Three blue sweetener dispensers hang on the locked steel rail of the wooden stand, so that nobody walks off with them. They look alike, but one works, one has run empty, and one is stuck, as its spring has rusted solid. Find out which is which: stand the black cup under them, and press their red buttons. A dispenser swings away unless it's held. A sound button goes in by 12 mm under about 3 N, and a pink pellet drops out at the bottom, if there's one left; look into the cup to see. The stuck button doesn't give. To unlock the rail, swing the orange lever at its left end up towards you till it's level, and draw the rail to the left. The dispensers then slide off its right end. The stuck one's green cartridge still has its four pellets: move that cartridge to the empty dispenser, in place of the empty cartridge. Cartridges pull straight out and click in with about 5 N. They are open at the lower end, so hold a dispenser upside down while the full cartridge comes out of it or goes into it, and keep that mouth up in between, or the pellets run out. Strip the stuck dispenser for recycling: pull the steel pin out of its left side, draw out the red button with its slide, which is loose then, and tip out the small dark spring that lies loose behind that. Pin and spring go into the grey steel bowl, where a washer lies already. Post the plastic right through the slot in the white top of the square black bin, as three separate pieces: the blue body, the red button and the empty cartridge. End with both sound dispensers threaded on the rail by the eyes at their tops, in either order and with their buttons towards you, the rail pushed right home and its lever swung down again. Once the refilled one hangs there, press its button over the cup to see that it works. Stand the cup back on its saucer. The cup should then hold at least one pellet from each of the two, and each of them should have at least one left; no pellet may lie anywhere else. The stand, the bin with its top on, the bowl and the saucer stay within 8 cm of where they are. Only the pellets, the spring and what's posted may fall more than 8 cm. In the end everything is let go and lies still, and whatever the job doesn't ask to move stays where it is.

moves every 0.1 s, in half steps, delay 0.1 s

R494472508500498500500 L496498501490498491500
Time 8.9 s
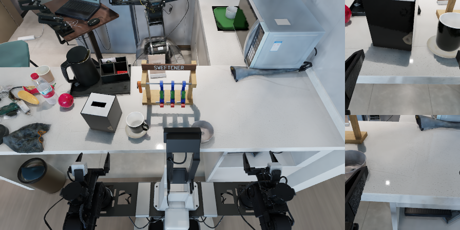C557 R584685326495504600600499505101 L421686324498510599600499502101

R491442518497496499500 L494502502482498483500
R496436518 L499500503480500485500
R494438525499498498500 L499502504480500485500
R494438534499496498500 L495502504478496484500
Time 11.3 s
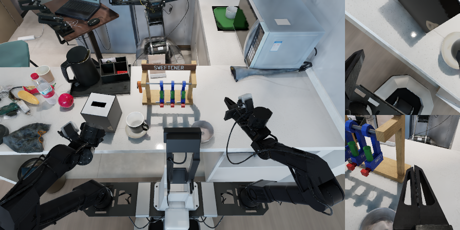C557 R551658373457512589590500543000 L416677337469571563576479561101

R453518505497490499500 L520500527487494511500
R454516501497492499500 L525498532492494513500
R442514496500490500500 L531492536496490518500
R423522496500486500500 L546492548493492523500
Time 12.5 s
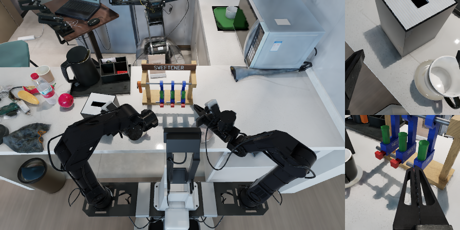C557 R522669372441515580581500559000 L438672358439551560568495573101

R500494500 L550524517503508516500
L558526516510508516500
L573534518509510520500
L550528511503506516500
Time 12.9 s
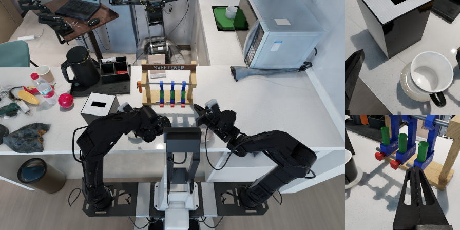C557 R522669372442515580581500559000 L449675362437541566571495570101

L544540504500506513500
L547548503506506511500
L555556501504508513500
L540544499500506513500
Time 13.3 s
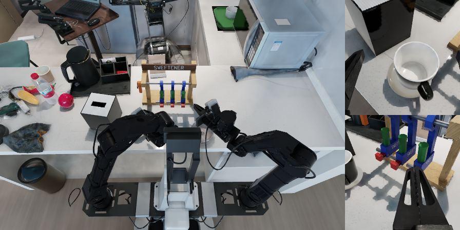C557 R522669372441514580581500559000 L458682363437533570573495568101

L521540495499504509500
L512538492
L509540490
L508536491496502506500
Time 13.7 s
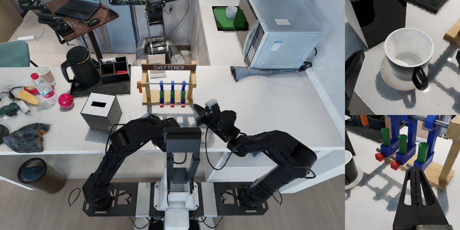C557 R522668372441514580581500559000 L462688363437530572574496567101

L504530492496502506500
L504524492
L504522492
L504520492
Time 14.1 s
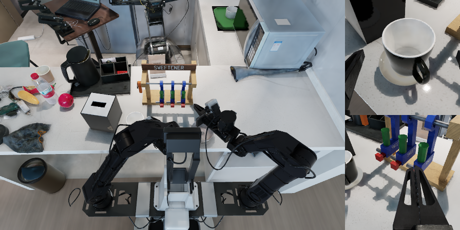C557 R522668372441514580581500559000 L463693362437529572575497566101

L502522493
L502522493
L502516493
L501510496
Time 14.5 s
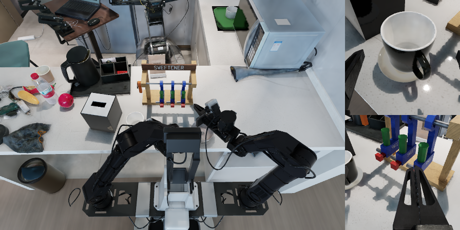C557 R522668372441514580581500559000 L464696362437529572575497566101

L499506496
L499504496
L499504496
L499504496
L499504496
hold
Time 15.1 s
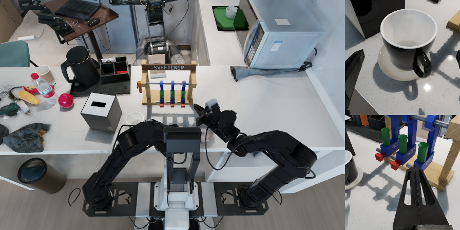C557 R522668372441514580581500559000 L464696361437529572575498566101

hold
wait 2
L484512520
L465524541
L451522548505494496500
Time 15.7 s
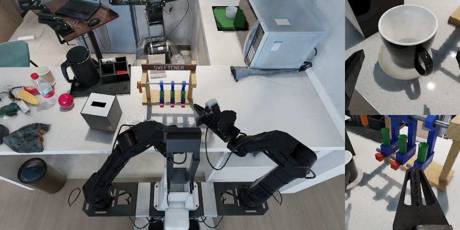C557 R522668372441514580581500559000 L463699363438530573576502564101

L450514546506494494500
L459510541504496494500
L461506534506496494500
L467502528505496496500
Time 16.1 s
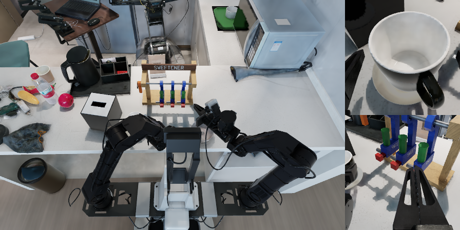C557 R522668372441514580581500559000 L456704372438530572576501565101

L478500516505496496500
L489496506503498497460
L494494502502498499460
L494494502502498499460
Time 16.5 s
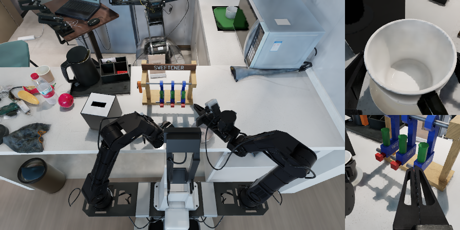C557 R522668372441514580581500559000 L453704374438530572575499566088

L497494503502498499460
L497496503504498499460
L497472503
L497448503
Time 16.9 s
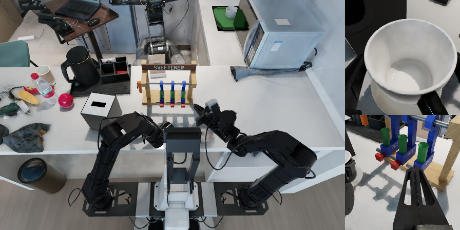C557 R522668372441514580581500559000 L452704374437530572575501566088

L501452504
L504472505505500496490
L503488501
L501492502
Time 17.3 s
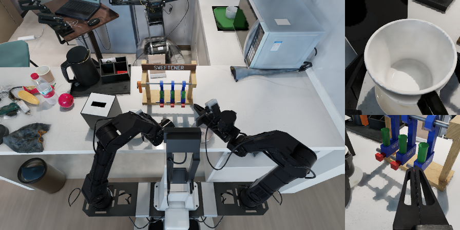C557 R522668372441514580581500559000 L452699374437530571575500566088

L503492503
L503492503
L503492501
L500494500
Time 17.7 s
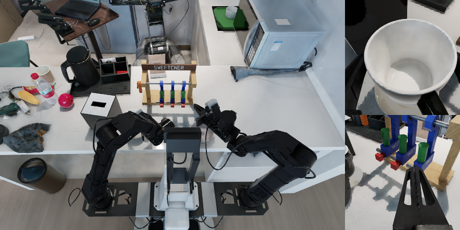C557 R522668372441514580581500559000 L452698374437530571575500566088

hold
hold
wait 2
L528504509500516500490
L559506518502532499490
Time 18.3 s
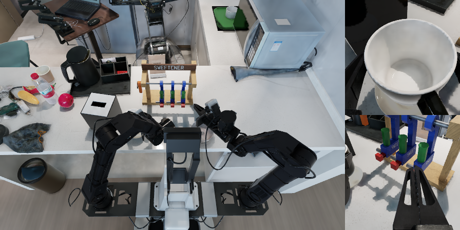C557 R522668372441514580581500559000 L453698375438530573576501565088

L569506517504536494490
L566508514503536495490
L565510516501536496490
L565512516501536496490
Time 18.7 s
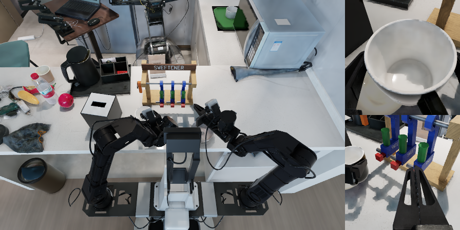C557 R522668372441514580581500559000 L466698380458529586590500544088

L567514518501538496490
L570516519499538498490
L567516524499536498490
L566516528499536498490
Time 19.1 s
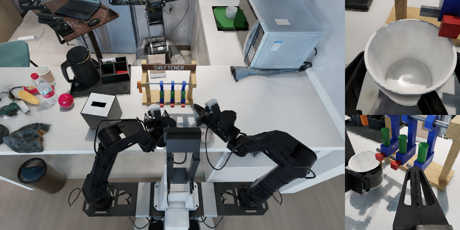C557 R522668372441514580581500559000 L480699384482529594598500519088

L554516541501526497490
L537514549501516497490
L525512544501510497490
L517508539
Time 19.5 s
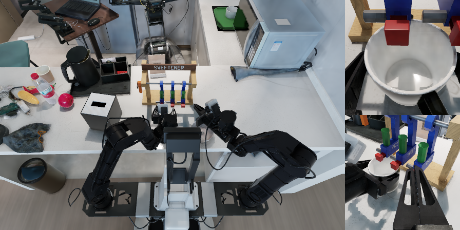C557 R522668372441514580581500559000 L489702391499530595600500501088

L513506533
L510504530
L508506525
L508504523
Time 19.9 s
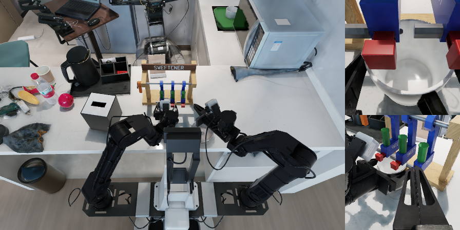C557 R522668372441514580581500559000 L491703396500529596600500501088

L508502518
L508504516
L507508515
L504510513
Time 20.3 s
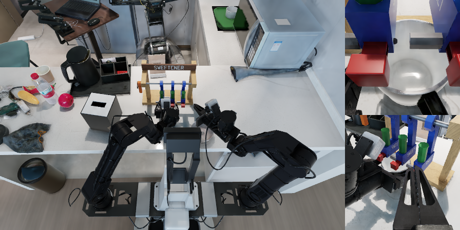C557 R522668372441514580581500559000 L492704399499529596600500501088

L505506509
L504500507
L504496505
L504496505
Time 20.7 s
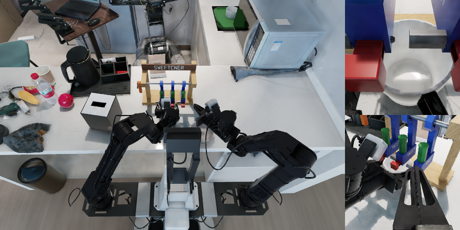C557 R522668372441514580581500559000 L492706400499530595600500501088

L503496503
L503496503
L503498503
hold
hold
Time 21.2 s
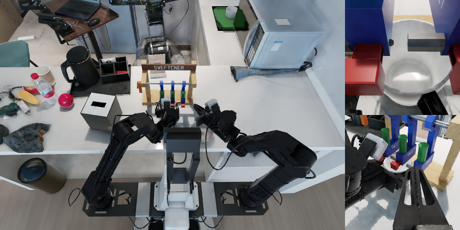C557 R522668372441514580581500559000 L493705400500529596600499500088

L500502500
L500506500
L500506500
L499506498
hold
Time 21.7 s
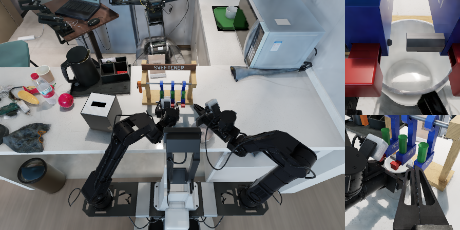C557 R522668372441514580581500559000 L493706401500529596600498500088

hold
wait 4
L499502498498500501514
L500502500498500501514
L501496470499500503511
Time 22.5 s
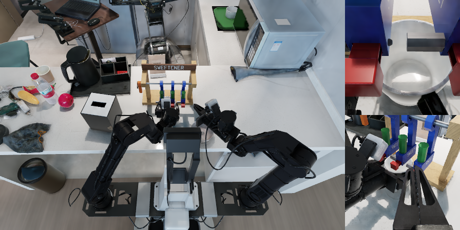C557 R522668372441514580581500559000 L493705401501529596600498500094

L501492441
L506490435
L508484436
L502480436
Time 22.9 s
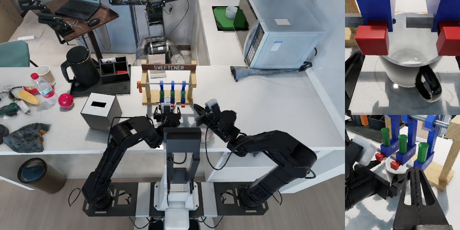C557 R522668372441514580581500559000 L493703392499528596600498501100

R476518498497500499500 L504464448498502501460
R451536493495500497500 L504450463498502501460
R456536494494498496500 L502458480500502500460
R454540494494500494500 L497450491500510500463
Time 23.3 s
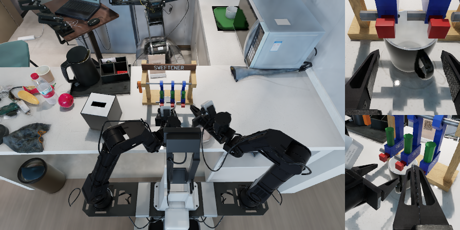C557 R517671371442516580581500559000 L492696384499529596600499501061

R448538496494502496500 L488442496496518501476
R442542492494500496500 L480438498496516501491
R445546493494500496500 L472450503498518501500
R441546493495500497500 L472466505496526501500
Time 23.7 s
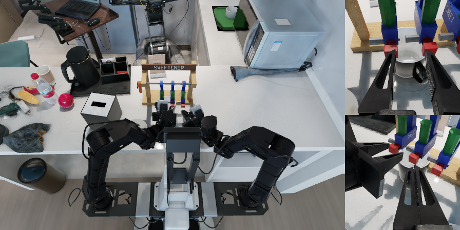C557 R508678370444520580582500557000 L491686383510530595599499489031

R445542493494500496500 L468480506496520501500
R444546491494500494500 L466482507496520501500
R442544492494502496500 L470486506495526504500
R449542492494500496500 L468488506495520504500
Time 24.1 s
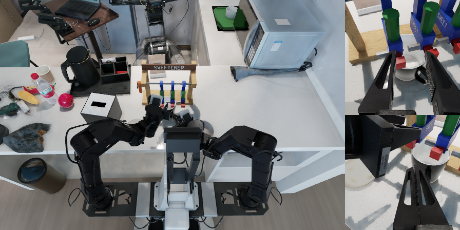C557 R498685369445523581583501556000 L488681384528532591596500471031

R455538498496500495500 L470486510494520502500
R461530504497502497500 L473488509494524502500
R468528504 L470488512496518501500
R481520513 L483496518496510501500
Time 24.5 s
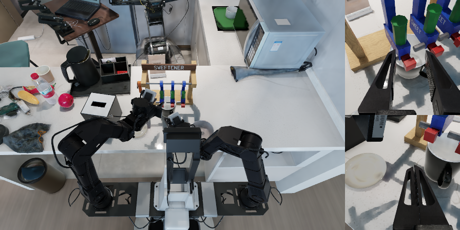C557 R489691368446526580583500555000 L483678386543535583589500455031

R490512520 L494502521496506501500
R495508523 L503508520497506503500
R499510523497502497500 L502516518497506503500
R501510521 L503516516496506501500
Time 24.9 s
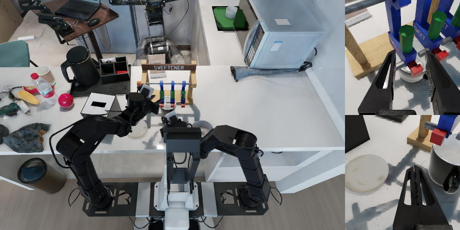C557 R487693371446527580583501556000 L482677389547535581586500450031

R500508519 L501514515496504501500
R500508519 L503512514497504503500
R501510516 L502514512
R502508512 L501512508
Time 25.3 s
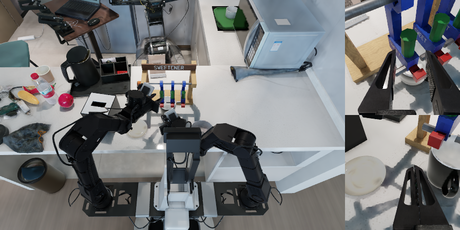C557 R486693374446527580583501556000 L483677391550536579585500447031

R503508508 L501512504
R502508506 L501510502
R501508504 L500510500
R501506504 L500510500
R502508506 L500508500
R503506503 L500508500
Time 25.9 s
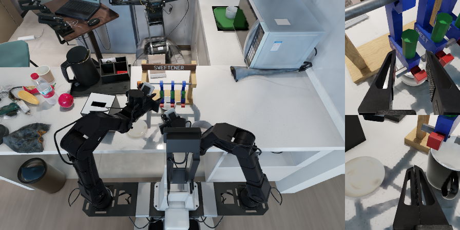C557 R486693374447528580583501555000 L483678392550536579585500447031

L500504500
hold
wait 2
R503500508 L510506511
R503500514 L517510520499502498500
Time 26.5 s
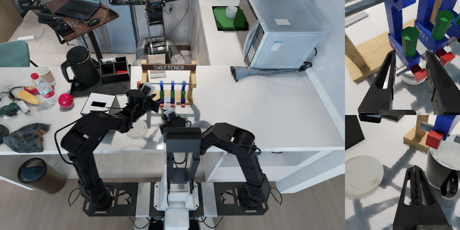C557 R486694375447528580583500555000 L483679392549537579585500447031

R503502516 L520514521
R501502515 L516512518
R501502515 L512508517
R503500514 L511506513
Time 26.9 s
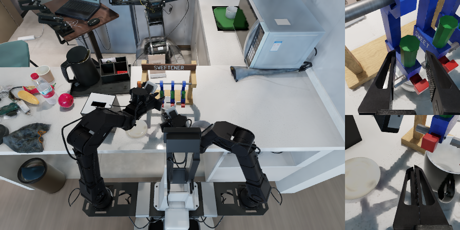C557 R487694377447528580583500555000 L486681396550537578584500446031

R503502514 L510508511
R501502510 L510506509
R500502506 L506504506500500500478
L503500501500500500478
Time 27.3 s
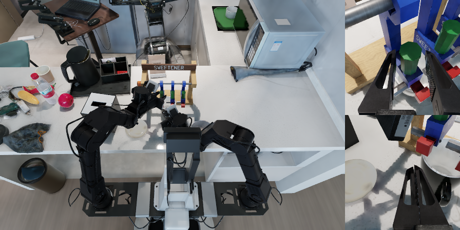C557 R487694380447528580583500555000 L487682398550537578584500446026

L502500499500500500489
L502498499500500500492
L502500499500500500492
L502500499500500500492
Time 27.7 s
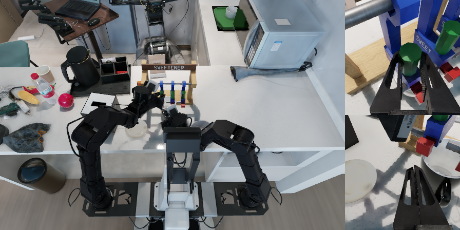C557 R487694380447528580583500555000 L487682399550537578584500446018

L505500496
L510500492
L510500492
L506500494
L503502495
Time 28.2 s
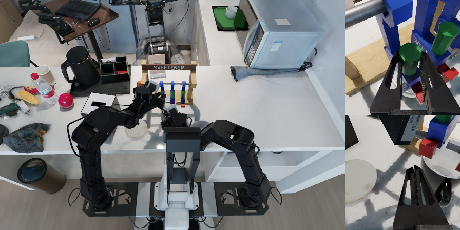C557 R487694380447528580583500555000 L488682398550537578584500446018

L503502497
L503500497
L503500497
L503502497
L501502497
hold
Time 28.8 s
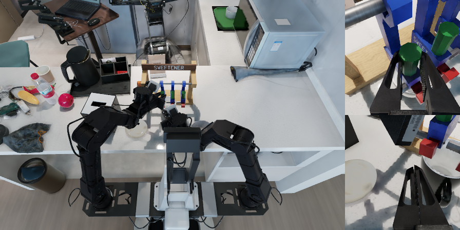C557 R487694380447528580583500555000 L488682398550537578584500446018

hold
R500500506
R500500513
R501498516
R501498515
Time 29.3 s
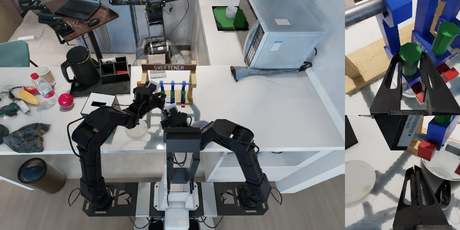C557 R487694381447528580583500555000 L488682398550537578584500446018

R500498513
R500500513
R501500515
R501500515
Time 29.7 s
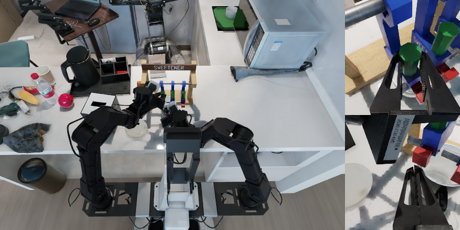C557 R487694384447528580583500555000 L488682398550537578584500446018

R501500515
R503500514
R501500510
R506500513
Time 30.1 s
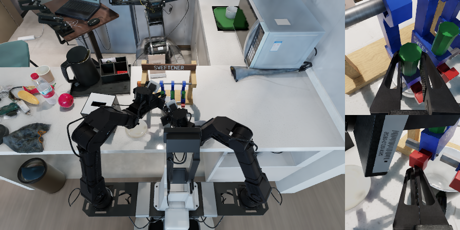C557 R487694386446528579583500556000 L488682398550537578584500446018

R508500516
R508500516
R508498518
R506500519
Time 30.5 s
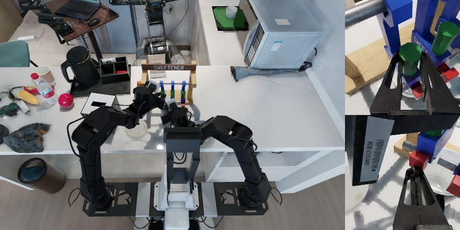C557 R487694387446528579582500557000 L488682398550537578584500446018

R508500516
R506500517
R507500521
R508498518
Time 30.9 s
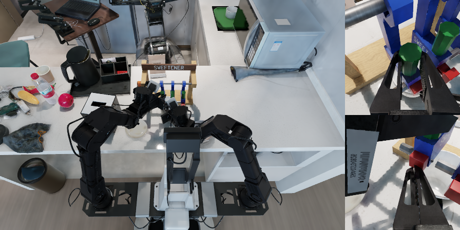C557 R487695389445529579582500557000 L488682398550537579585500447018

R510500516 L503500497
R508498512 L503500497
R508498510 L503500497
R510498509 L503500497
R508498510 L503500497
R508498510 L505500496
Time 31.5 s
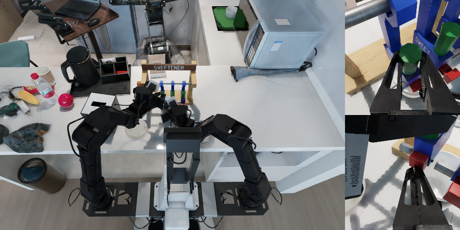C557 R487695390445529579582500557000 L488682399549537579585500447018

R506498506 L503500497
R504498505 L503500497
L503500497
L503500497
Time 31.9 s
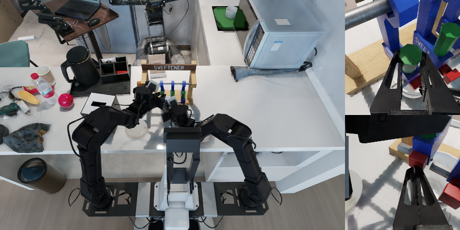C557 R488695391446529579583500556000 L488682399549537579585500447018

L503500495
R499494471 L503500495
R495492441 L503500495
R489492442 L501502497
R495492447501494502500 L501502497500500500514
R506500443501494502500 L497502499500498500513
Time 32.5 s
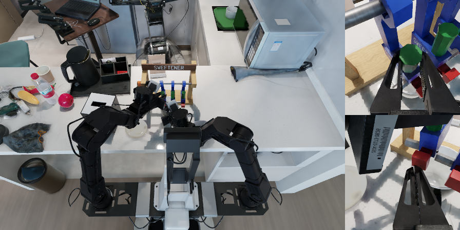C557 R489694386449527582585500553000 L489682398550537578584500446020

R528508440497492499500 L490494491500498500508
R547508444497490497500 L481484481
R556504452497492499500 L479478475
R533504468 L487474481502492499500
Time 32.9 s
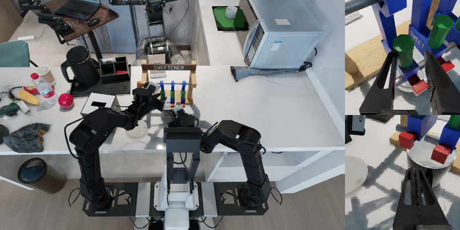C557 R497693378448526581584500554000 L487681395551538577584500445030

R508508478497494497500 L497472486502486499500
R492506484497494499500 L521470495502480499525
R492506484497494499500 L537470504500472500525
R492506484497494499500 L547466509500472500514
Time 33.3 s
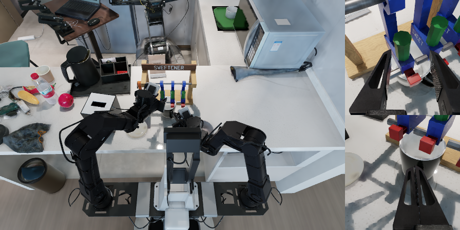C557 R500693377449526582585500553000 L487678392540540583590499457047

R490506484497494499500 L545474508500476500500
R492504488 L539480508500480500500
R495502491 L525488506500488500500
R496502493 L520490508500490500500
